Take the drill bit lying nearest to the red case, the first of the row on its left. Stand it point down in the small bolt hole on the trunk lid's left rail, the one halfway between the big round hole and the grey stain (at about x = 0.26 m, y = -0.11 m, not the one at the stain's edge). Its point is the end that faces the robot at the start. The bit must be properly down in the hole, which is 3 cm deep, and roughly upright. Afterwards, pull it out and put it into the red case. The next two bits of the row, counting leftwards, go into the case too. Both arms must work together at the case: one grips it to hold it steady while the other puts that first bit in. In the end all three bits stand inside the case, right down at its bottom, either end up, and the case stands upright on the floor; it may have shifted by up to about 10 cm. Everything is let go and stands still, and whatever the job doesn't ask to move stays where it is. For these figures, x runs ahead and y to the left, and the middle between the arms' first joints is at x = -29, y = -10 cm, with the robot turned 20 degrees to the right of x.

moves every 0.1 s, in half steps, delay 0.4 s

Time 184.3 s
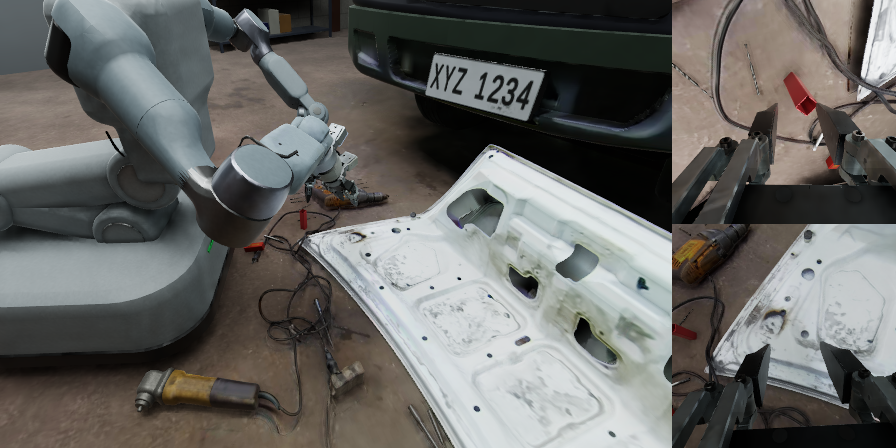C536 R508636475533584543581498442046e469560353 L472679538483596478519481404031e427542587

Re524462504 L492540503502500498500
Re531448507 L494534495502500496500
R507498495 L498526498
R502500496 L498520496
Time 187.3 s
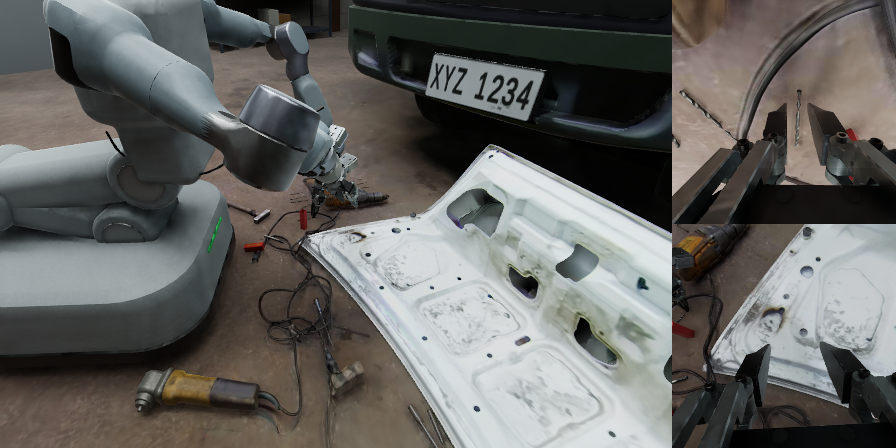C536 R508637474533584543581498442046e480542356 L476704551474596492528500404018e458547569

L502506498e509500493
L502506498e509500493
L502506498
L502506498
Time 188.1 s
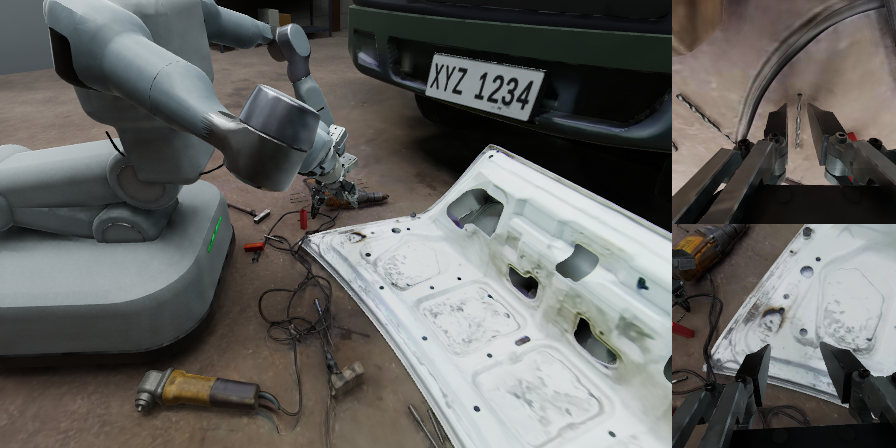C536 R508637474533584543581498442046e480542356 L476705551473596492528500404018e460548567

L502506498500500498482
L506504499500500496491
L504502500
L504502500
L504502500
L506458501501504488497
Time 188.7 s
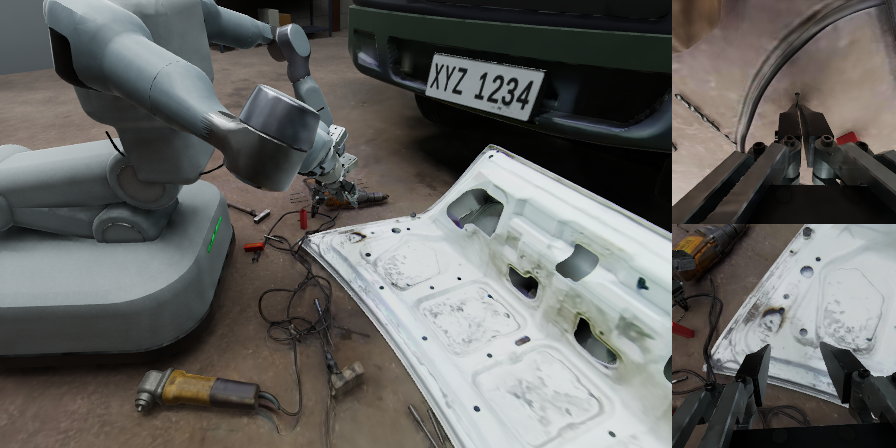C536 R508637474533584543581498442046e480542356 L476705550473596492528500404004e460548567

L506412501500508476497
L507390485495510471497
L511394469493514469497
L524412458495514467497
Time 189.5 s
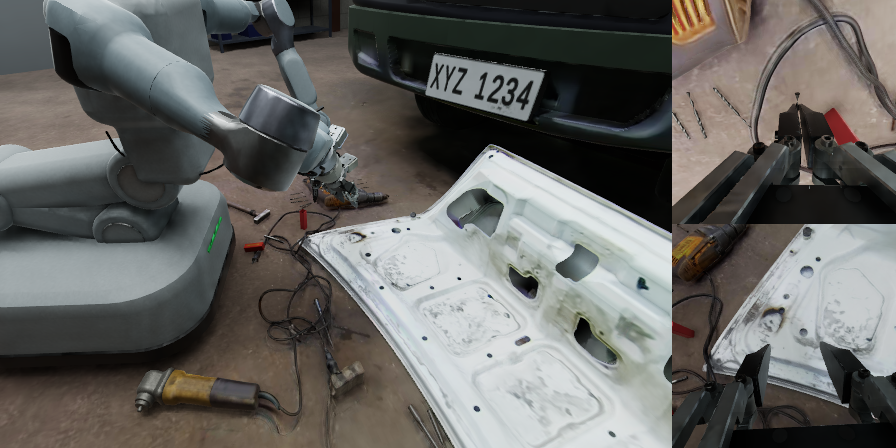C536 R508637474533584543581498442046e480542356 L480685551496600493518494402004e446530582

L551456450495514467497
L551458450495514467497
L551458452495514465497
L548462454497514466497e484514505
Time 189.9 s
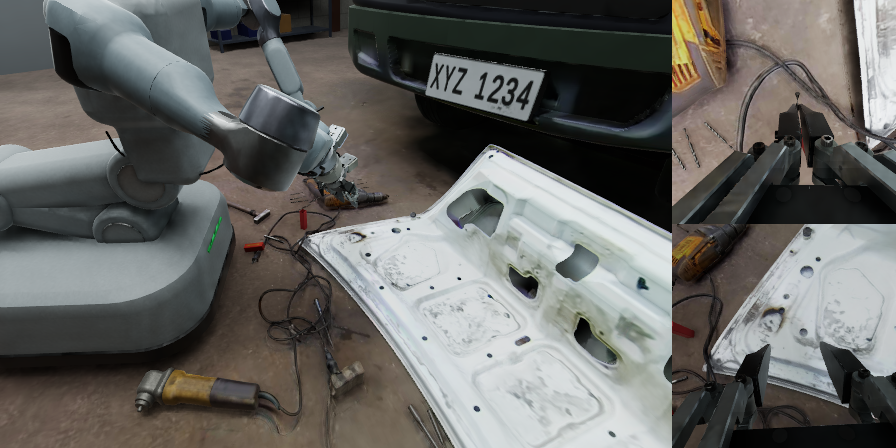C536 R508637474533584543581498442046e480542356 L489674542520598491506489401004e435527587

L544470454497512468497e490520501
L525484472498506482497
L529488473498508482497
L548482462499512472497
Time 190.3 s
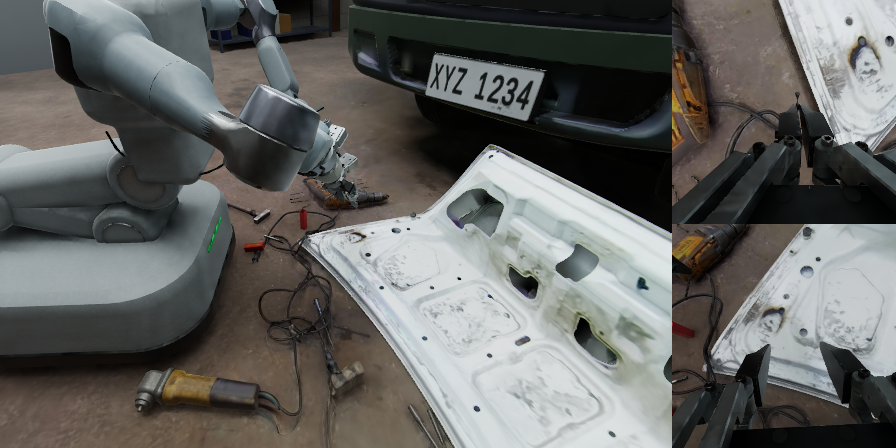C536 R508637474533584543581498442046e480542356 L502665533543589485491487401004e432527589

L555488453497514468497
L554496455497512468497
L530502477500506482497
L530502477500506482497e513534487
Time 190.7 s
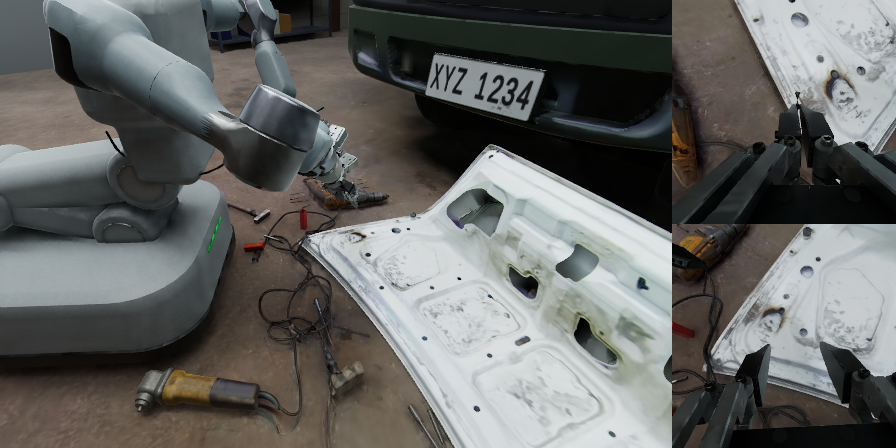C536 R508637474533584543581498442046e480542356 L510661526557580480482488402004e433530588

L549496464499510470497e520548482
L534502475500506480497
L534506479500506482497
L551500469499510472497
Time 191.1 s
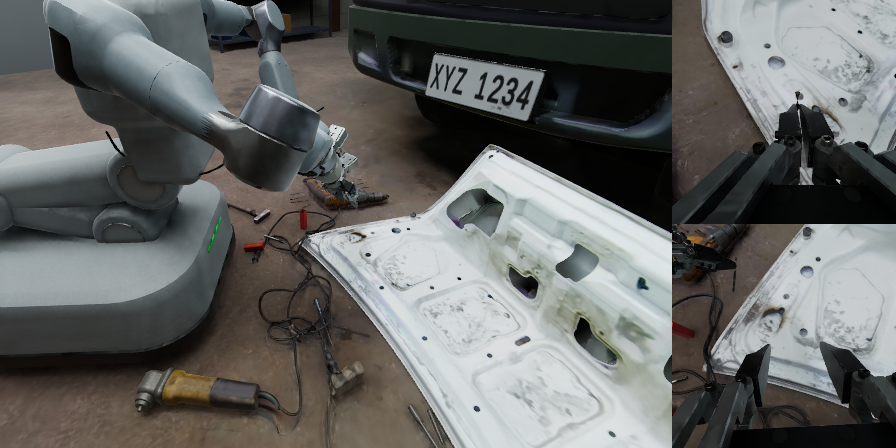C536 R508637474533584543581498442046e480542356 L519659517569567473472491405004e439536584

L536502475500508480497
L527520492501504486497e493546487
L531526493499504486497e487558485
L529530491499502488497
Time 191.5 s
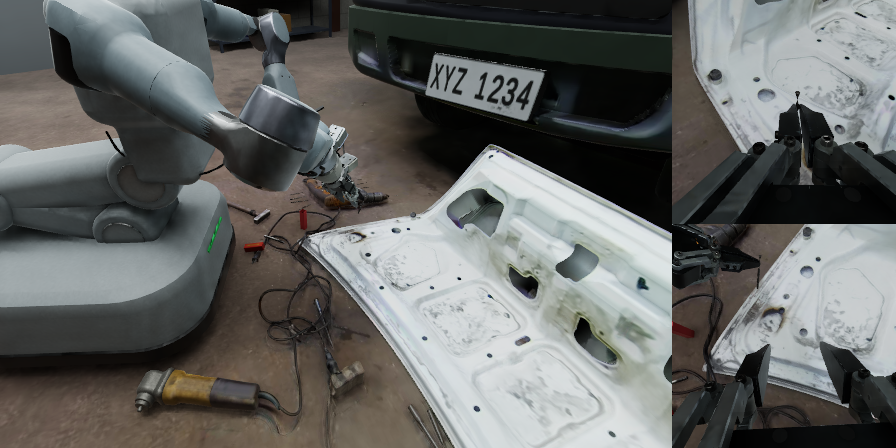C536 R508637474533584543581498442046e480542356 L527658509578553467464495407004e443544581

L526522496499502488497
L520518496499502490497e489540487
L514512501e476532498
L508512505
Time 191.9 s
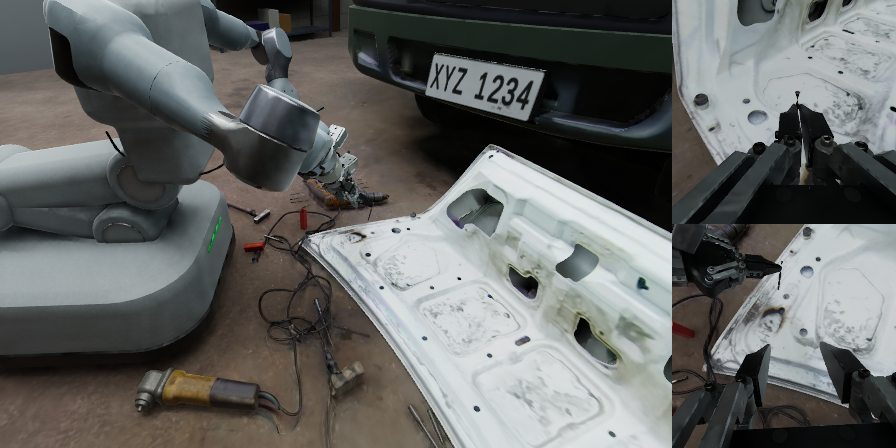C536 R508637474533584543581498442046e480542356 L533662505582544462459499409004e444553576

L506510505
L502514504
L502512502e478522500
L504512502e472524501
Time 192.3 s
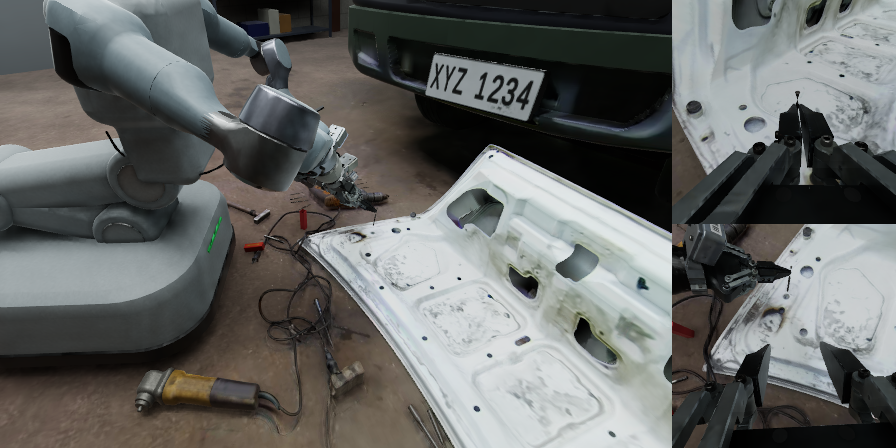C536 R508637474533584543581498442046e480542356 L536665504583539461457501410004e443560574

L503512506
L503506506
L504500502
L504496500
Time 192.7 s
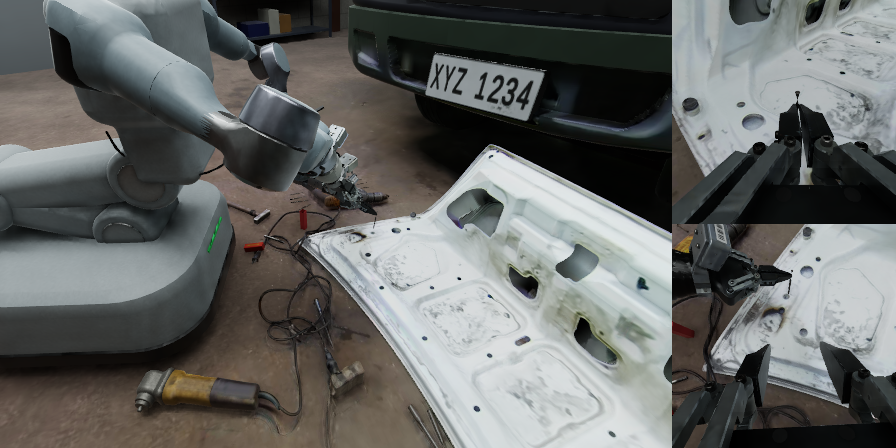C536 R508637474533584543581498442046e480542356 L536668503583539461457501410004e441563573

L504496500
L504496500
L504496500
L502498500
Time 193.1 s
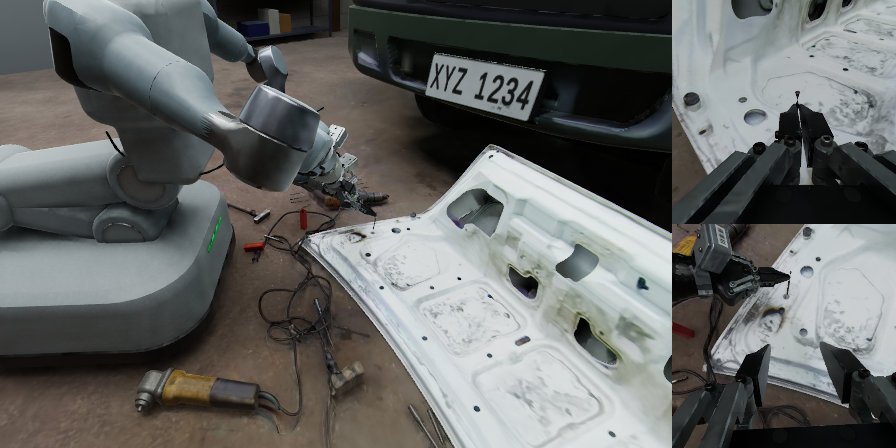C536 R508637474533584543581498442046e480542356 L536669504583539461458501409004e439565573

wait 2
L500502504
L497506508
L497508508
L496512504e478518500
L498514500e476522498
L497518506
L499518506
L498516500
L498516500e480520494
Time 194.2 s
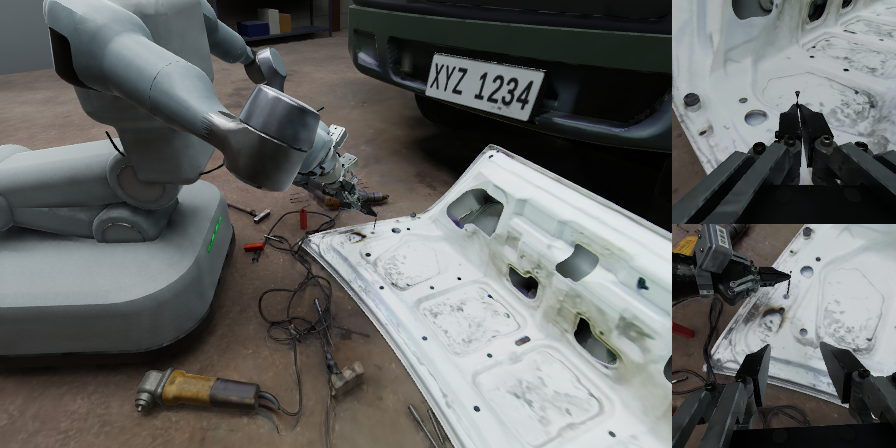C536 R508637474533584543581498442046e480542356 L536670504584539461457501410004e438567572

L498518502e476524494
L498518504
L498518504
L498516502
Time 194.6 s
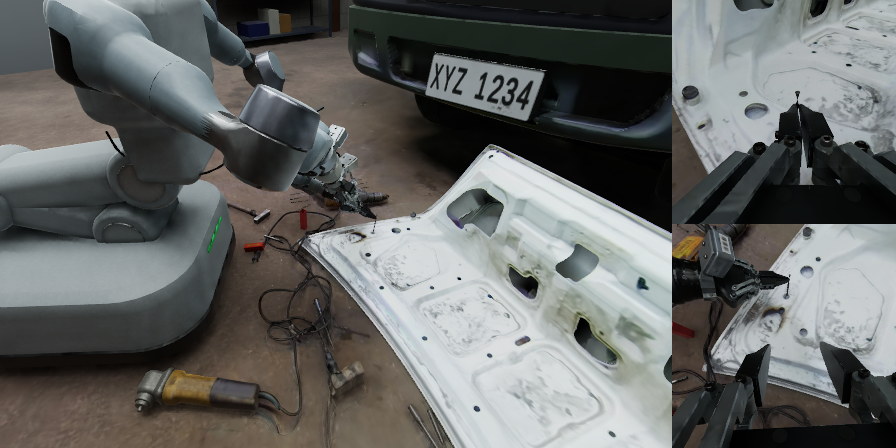C536 R508637474533584543581498442046e480542356 L536673505584539461458501409004e436570571

L498516502
L498518500e479522492
L498518500e475524492
L497518506
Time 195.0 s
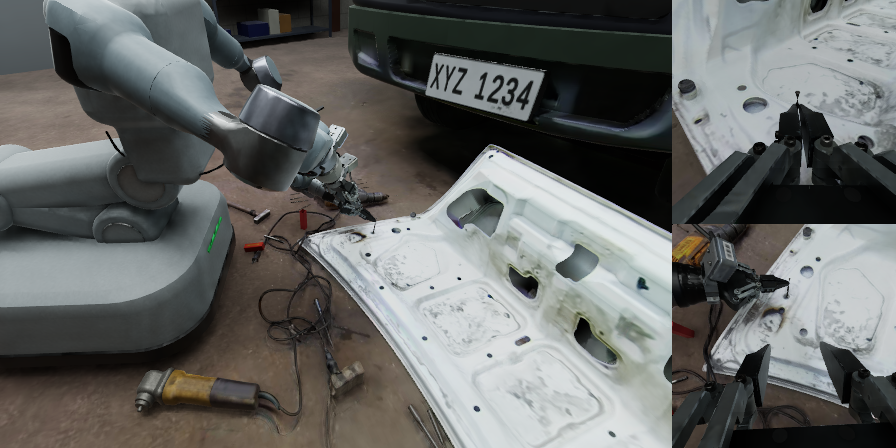C536 R508637474533584543581498442046e480542356 L536676505584539461458501409004e434573570

L498512504
L498508502
L498506500
L498506500500500500527e482512496
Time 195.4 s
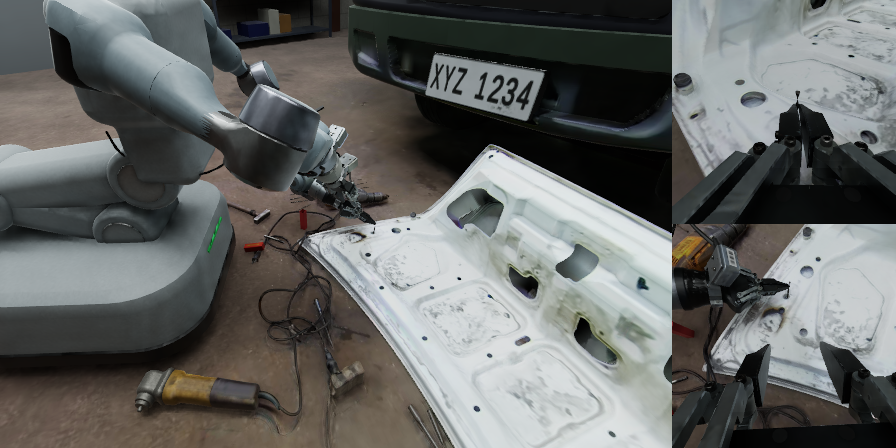C536 R508637474533584543581498442046e480542356 L536679505584539461458501409004e431576568

L500504500500500500527e480514496
L498504502500500500522
L498502502500500500506
L498504500
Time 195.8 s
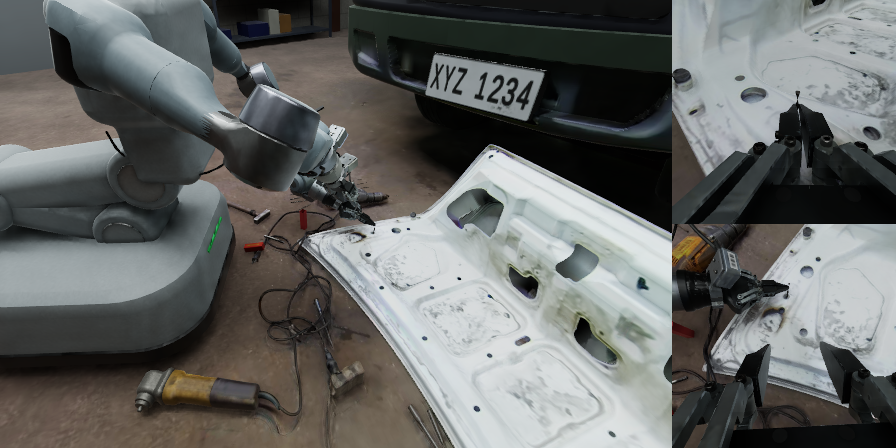C536 R508637474533584543581498442046e480542356 L536680505584539461458501409006e431577568

hold
hold
hold
hold
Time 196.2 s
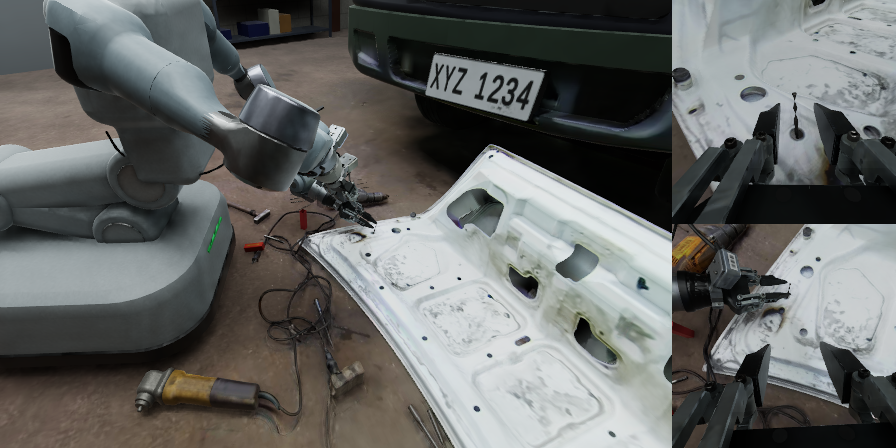C536 R508637474533584543581498442046e480542356 L535681505584539461458501409029e429579567

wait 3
L502502498509500515500
L504502498515500530500
L515484493515500532500
L515484489513502531500
L511488489513502533500
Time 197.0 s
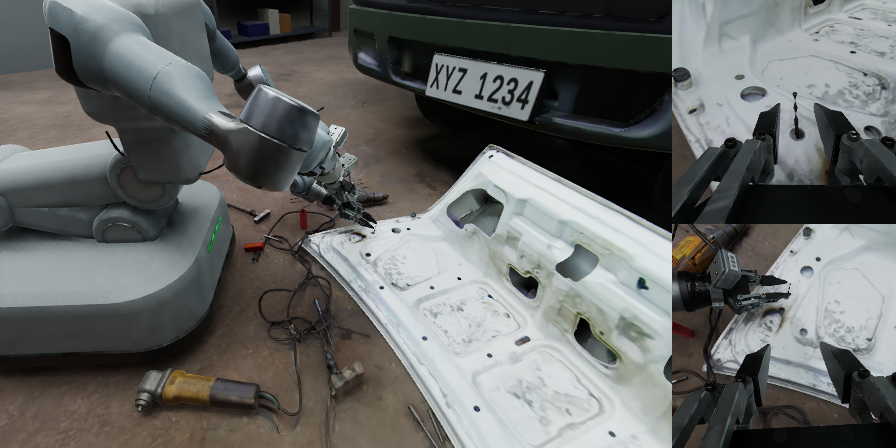C536 R508637474533584543581498442046e480542356 L535682505583542462458501409029e429578568

L513488493515500532500
L513486493508500517471
L511486493502502502471
L502496498500500500481
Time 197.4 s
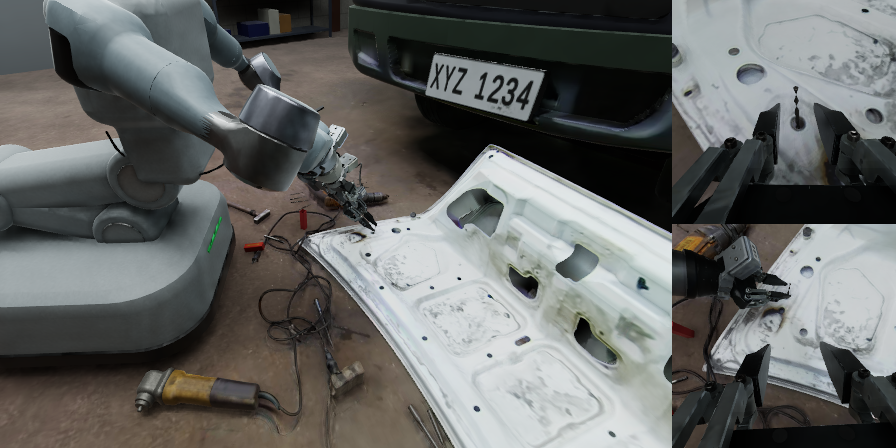C536 R508637474533584543581498442046e480542356 L535684505569565468457501410029e433571572

Le492506499
L502498502e492506499
hold
hold
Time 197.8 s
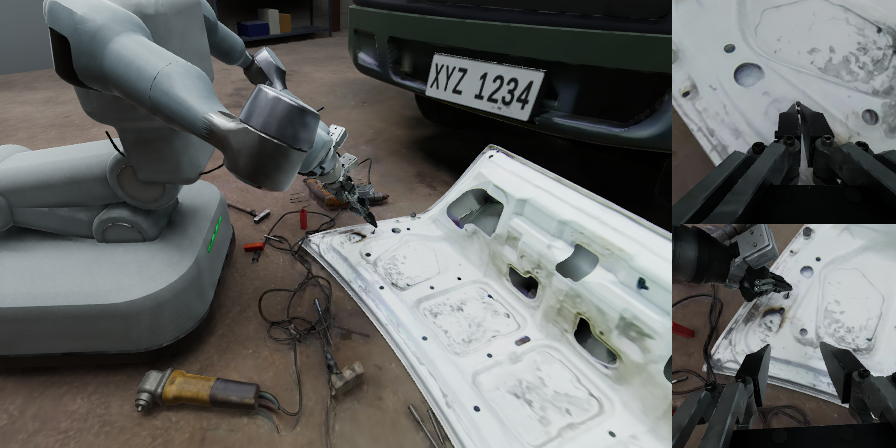C536 R508637474533584543581498442046e480542356 L537682504561574471457501410004e437568572

hold
hold
hold
hold
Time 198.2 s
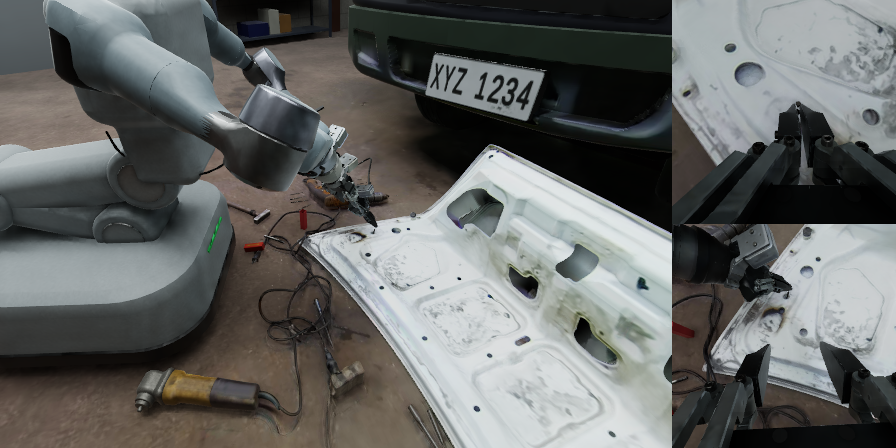C536 R508637474533584543581498442046e480542356 L537682504561574472457501410004e436569572

hold
R478514516504500498500 L500492502
R457526534508498497500 L500480502
R442536537508496497500 L502476500
R445534535506496497500 L504452500
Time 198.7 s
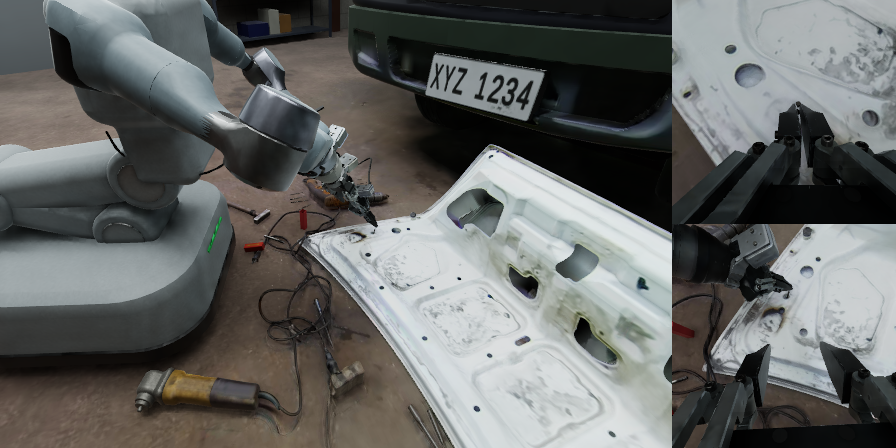C536 R508637474533584543581498442046e480542356 L537682504561574472457501410004e436569572

R444534537506496497500 L502432500
R444530537508496497500 L506426499
R445532535508496497500 L485440511498500496497
R445534535508496497500 L462454523497500494497e451472534
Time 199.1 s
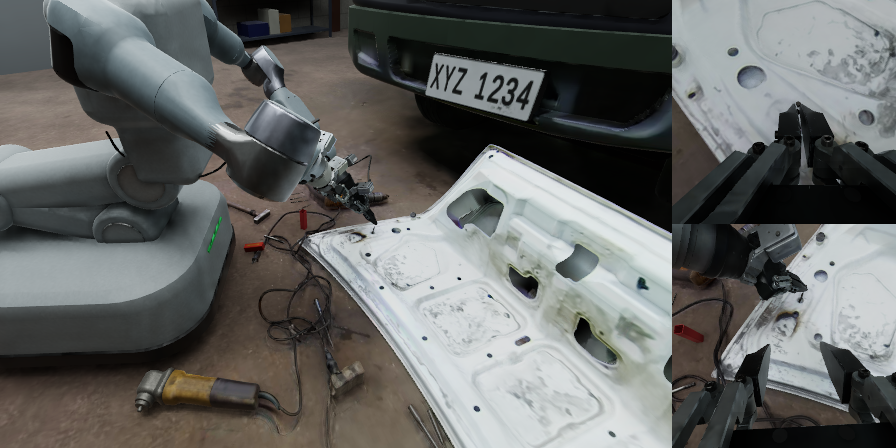C536 R502641481536580548582498443046e479548359 L536679505561574472457501410004e435567574

R449534533506496497500 L453468530e447474531
R451536532506496497500 L447478527498500498497
R451534536507496495500e480556524 L445478529496500496497
R451536532506498497500e476556522 L441488533496498496497
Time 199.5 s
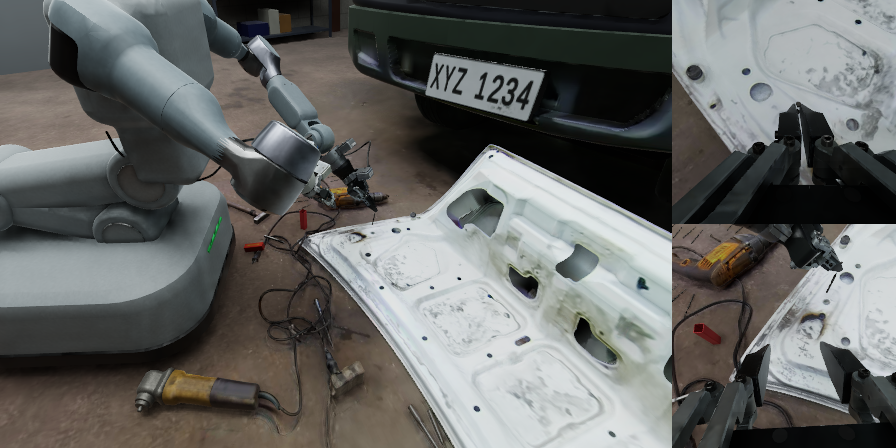C536 R491647489537576554583498445046e478556364 L535666507563573472458502409004e431560580

R449534533506498497500 L437492530
R451534536507498495500 L435494530498500498497
R449536531506498497500 L439492531496500496497
R455538534506498497500 L433498526496500496497
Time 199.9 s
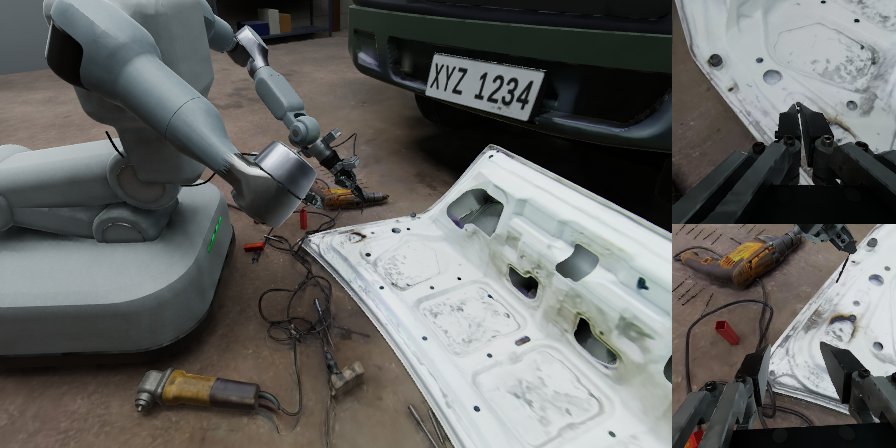C536 R481653496538571559585498448046e476565369 L525661515565570472459502409004e420554586

R458540538507496495500 L429502526
R460538539506496497500e461552527 L430504524498498500497
R472542540506498497500e457552526 L432504522498498498497
R479544548506500497500 L426510517498500498497
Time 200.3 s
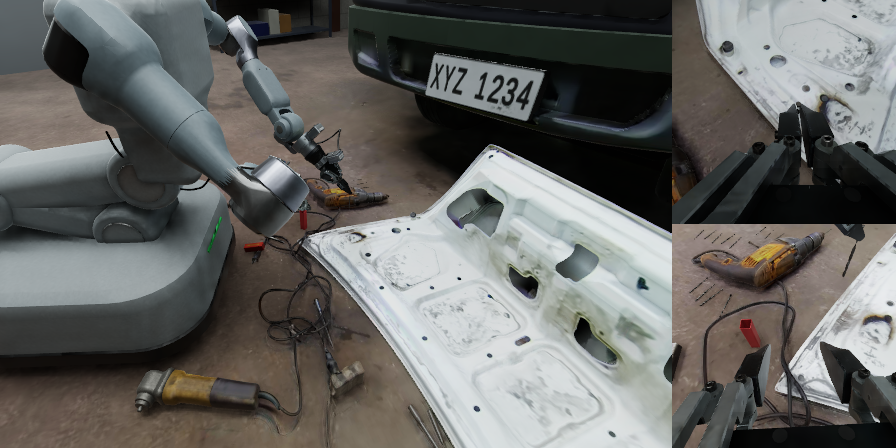C536 R471659504539566564586498449046e472575376 L513658522568567471460502409004e412546590

R485540549504500496500 L428512517498500498497
R495540550504498496500 L428514513
R503542553e460538537 L427516511498498500497
R508542547502500496500e455540530 L431516510498498500497e480496500
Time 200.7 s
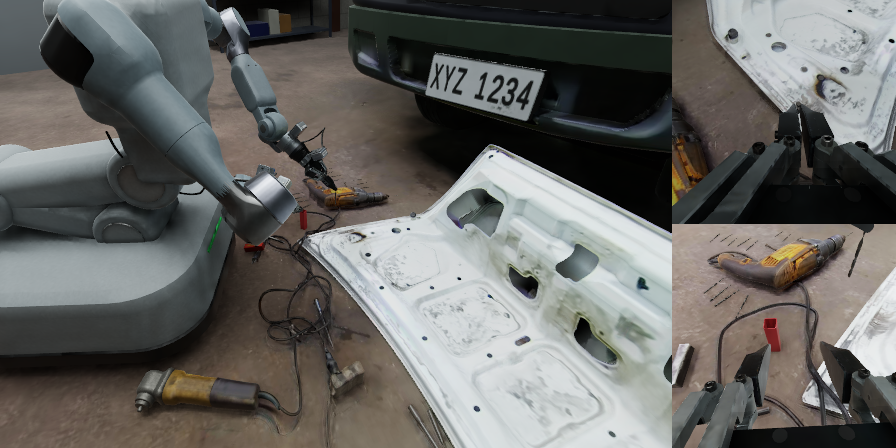C536 R464666513539561568587498451046e465584382 L501658527570565471460502408004e407540592

R508528525 L455512508e484500501
R506514505 L467508509
R504504498 L471504509500500496497
Re481510488 L465510509
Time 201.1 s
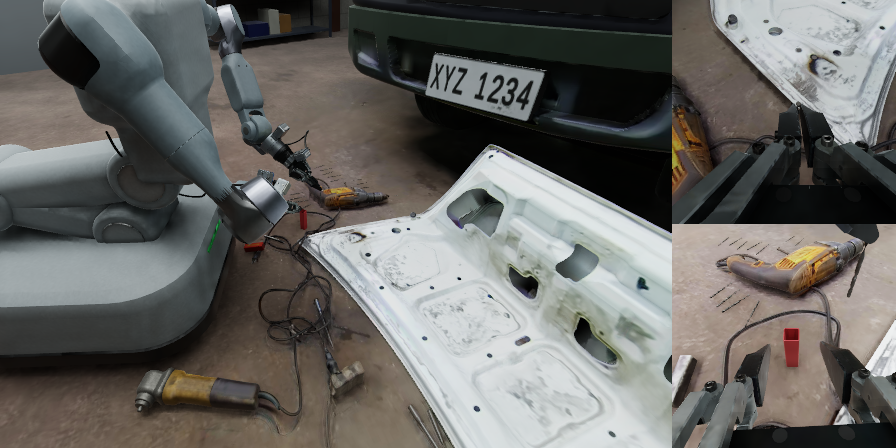C536 R462673524540558571588498453046e460591391 L487660529572563471461501408004e403537593

Re477512488 L469512507
R500504496 L477506506498498500497
L481504506
L481508506
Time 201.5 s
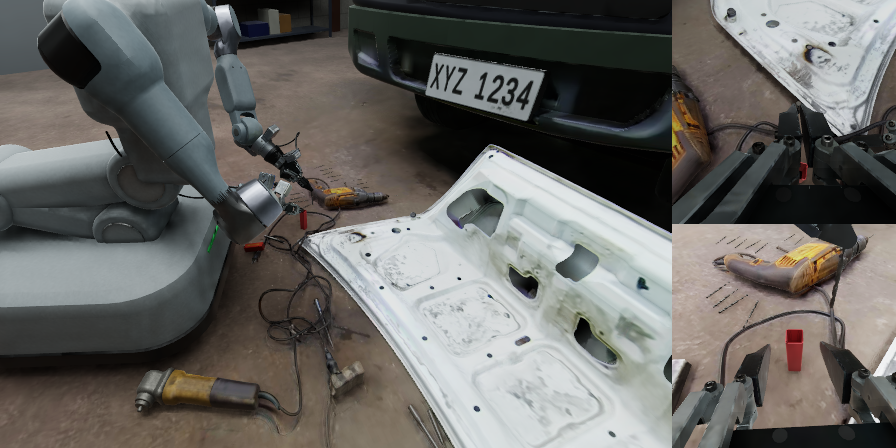C536 R463675526540557572588497453046e457593393 L480661530573562470461502408004e401537593

L484506505
Re477512488 L483506506
Re475514488 L484504505
L489504505
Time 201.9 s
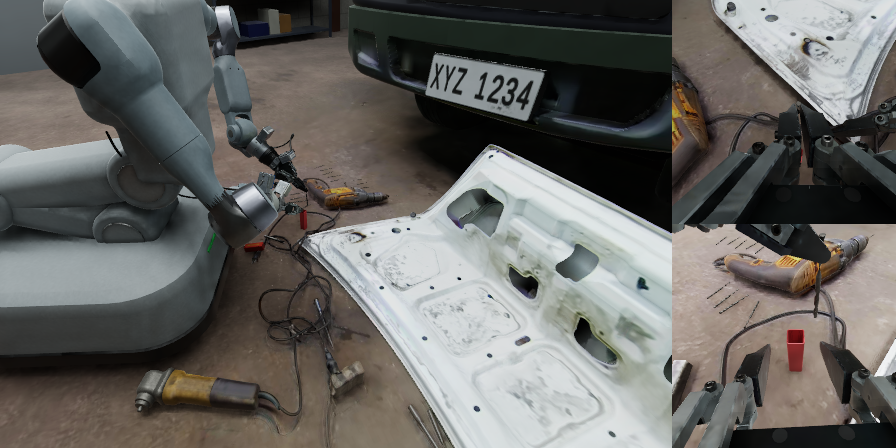C536 R463675526540557571588498452046e455595392 L476662531573561470462501408004e400537593

L494502503
hold
L498502502
hold
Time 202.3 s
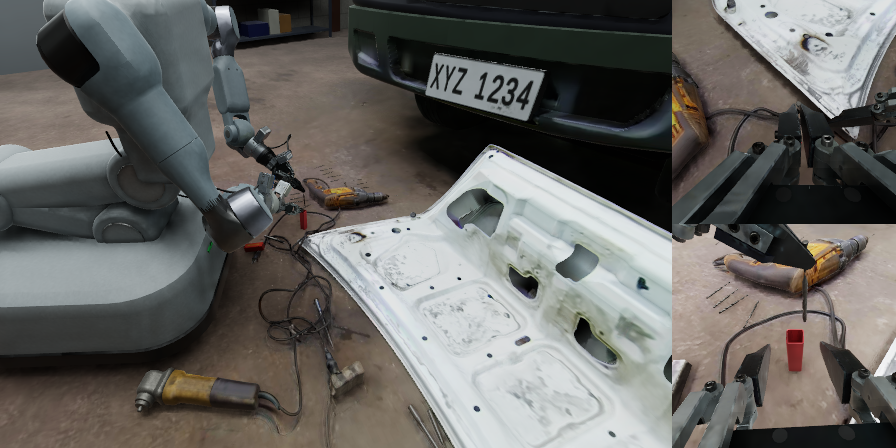C536 R463676526540557571588498452046e452596391 L473663532573561470462501408004e400536593

hold
hold
hold
hold
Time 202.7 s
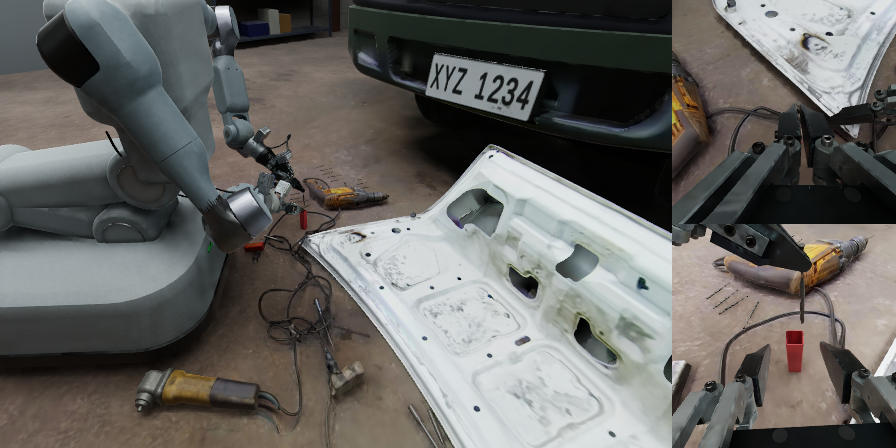C536 R463675526541557571588497452046e452596391 L473663532573561471462501408004e400536593

hold
R507524511 L498504500
R514542519 L496506500
R516544520 L496506500
R515534515e476514520 L498504500502500502497
R513526515e474514516 L498504500
R511522513
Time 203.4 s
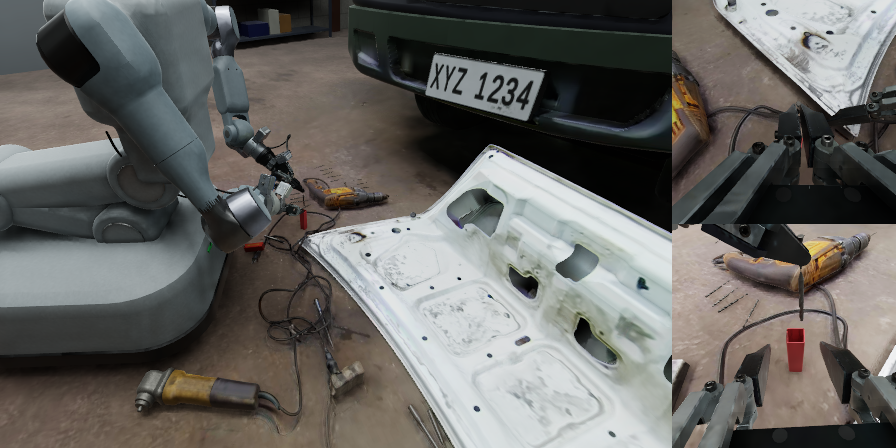C536 R463678528540557572588498453046e451597392 L473663532573562471462501408004e400536593

R511516513 L502500500
R507512513 L502502500
R505510511
R505510509e481510506 L500502498
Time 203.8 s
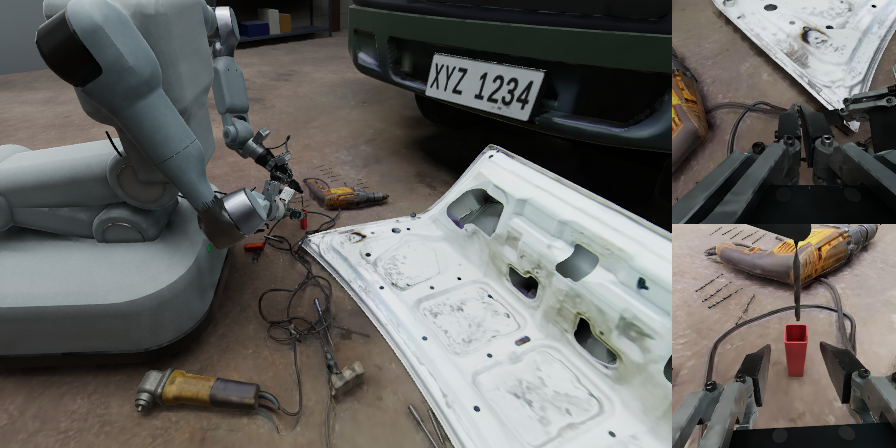C536 R466685531540557571588497453046e447599397 L472664532572563471462501408004e400537593

R505508509e480510504
R502506504500500502460 L498504500502500502497
R502500504500500500460 L496508500
R502500502500500500466 L498504500
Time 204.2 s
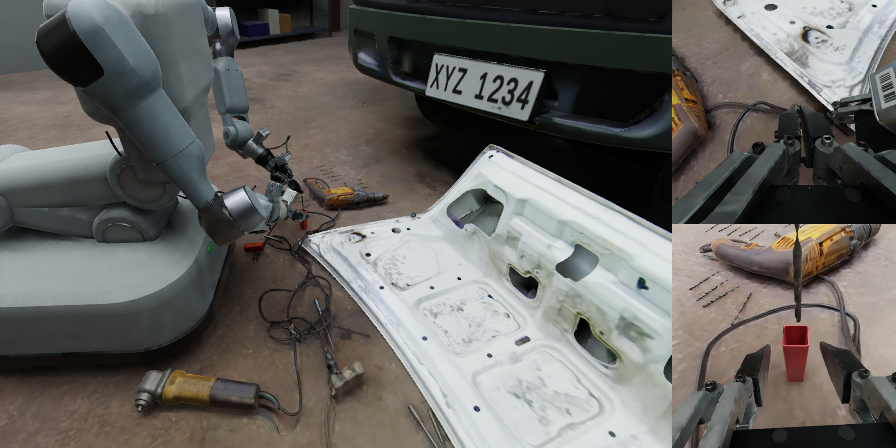C536 R467687533540557571588497453046e446600400 L472665532572563471462502408004e400537593

R502500502500500500482
R502498502500500500482
R502498502500500500482
L500508502
